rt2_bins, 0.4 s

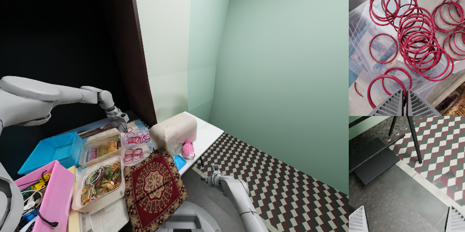R 430 -236 -200, 48 -2 -88, 0 -100 2, 119. L 634 437 115, 17 -5 -98, -94 29 -18, 5. Base. Camera 48 26 651, 84 2 -55, 1 -100 -2

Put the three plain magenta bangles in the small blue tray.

0 128 128 128 128 128 128 2 128 128 135 128 128 128 252 128 128 128
